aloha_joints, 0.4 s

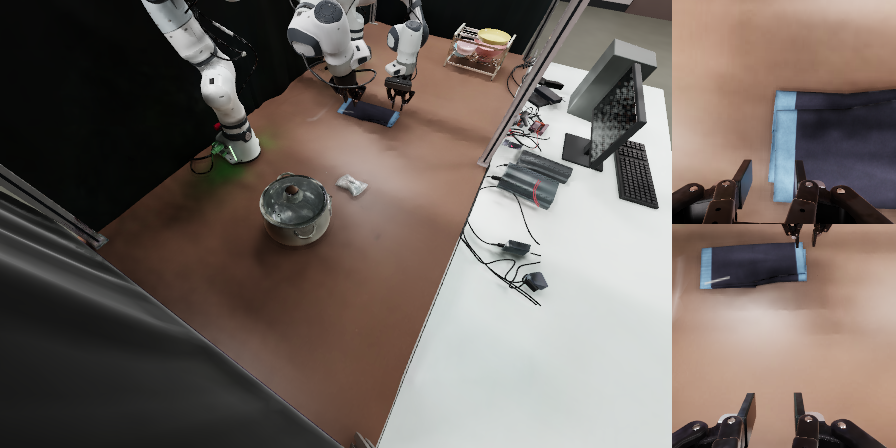R joints 40 -18 -24 -137 21 127 -88, 440 -315 305, 0 42 -91, 100 2 1, 35. L joints -43 33 0 -103 -1 138 43, 500 84 79, 2 -3 -100, -100 -10 -2, 40. Camera 872 -1143 881, -28 47 -83, 86 52 0
[-0.747, 0.569, 0.009, -1.799, -0.019, 2.410, 0.753, 0.46, 0.707, -0.311, -0.424, -2.394, 0.367, 2.212, -1.528, 0.39]

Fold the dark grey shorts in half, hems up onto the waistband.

[-0.752, 0.578, 0.024, -1.780, -0.007, 2.358, 0.784, 0.45, 0.707, -0.311, -0.424, -2.394, 0.367, 2.212, -1.528, 0.39]
